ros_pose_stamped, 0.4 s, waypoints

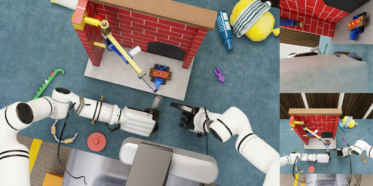R 394 -89 142, 36 90 -24, 14 -31 -94, 36, tips -13 72 129, -12 129 135, -17 90 80, -35 89 75, -54 94 72. L 341 -22 113, 29 -30 -91, -35 -92 19, 17, tips 20 75 128, 23 116 133, 24 86 78, 40 87 71, 58 93 65. Camera 195 -17 1360, 17 4 -98, 21 -98 0
right_pose: {position: {x: 0.3943, y: -0.0886, z: 0.1417}, orientation: {x: -0.787, y: 0.053, z: -0.191, w: 0.585}}
right_gripper: {position: 0.0358}
right_thumb: {thumb_x: -0.0128, thumb_y: 0.0715, thumb_z: 0.1293}
right_index: {index_x: -0.0117, index_y: 0.1291, index_z: 0.1353}
right_middle: {middle_x: -0.0171, middle_y: 0.0897, middle_z: 0.0804}
right_ring: {ring_x: -0.0349, ring_y: 0.0890, ring_z: 0.0753}
right_little: {little_x: -0.0540, little_y: 0.0944, little_z: 0.0722}
left_pose: {position: {x: 0.3409, y: -0.0221, z: 0.1132}, orientation: {x: 0.965, y: -0.157, z: 0.171, w: 0.126}}
left_gripper: {position: 0.0174}
left_thumb: {thumb_x: 0.0198, thumb_y: 0.0747, thumb_z: 0.1282}
left_index: {index_x: 0.0233, index_y: 0.1162, index_z: 0.1334}
left_middle: {middle_x: 0.0237, middle_y: 0.0857, middle_z: 0.0785}
left_ring: {ring_x: 0.0405, ring_y: 0.0870, ring_z: 0.0709}
left_little: {little_x: 0.0581, little_y: 0.0935, little_z: 0.0646}

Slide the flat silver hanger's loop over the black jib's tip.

right_pose: {position: {x: 0.3826, y: -0.0980, z: 0.1164}, orientation: {x: -0.795, y: 0.067, z: -0.177, w: 0.576}}
right_gripper: {position: 0.0430}
right_thumb: {thumb_x: -0.0128, thumb_y: 0.0717, thumb_z: 0.1292}
right_index: {index_x: -0.0116, index_y: 0.1289, index_z: 0.1353}
right_middle: {middle_x: -0.0172, middle_y: 0.0897, middle_z: 0.0805}
right_little: {little_x: -0.0540, little_y: 0.0944, little_z: 0.0721}
left_pose: {position: {x: 0.3460, y: -0.0355, z: 0.1534}, orientation: {x: 0.932, y: -0.185, z: 0.276, w: 0.142}}
left_gripper: {position: 0.0000}
left_ring: {ring_x: 0.0404, ring_y: 0.0870, ring_z: 0.0708}
